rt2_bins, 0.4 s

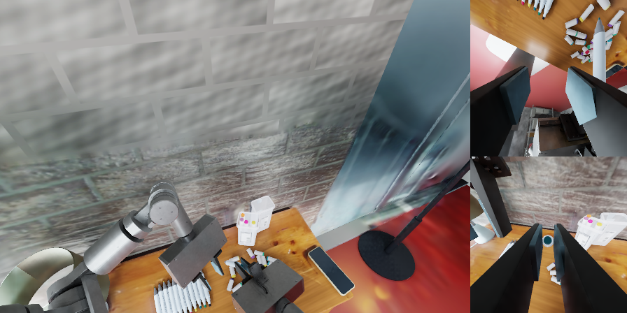R 331 -16 249, 72 56 -40, 58 -81 -9, 12. L 302 62 252, -27 -33 -90, 77 -64 0, 40. Base. Camera 71 0 879, 75 0 -66, 0 -100 0

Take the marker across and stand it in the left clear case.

0 177 106 153 87 182 72 239 122 126 134 128 129 128 129 128 128 128
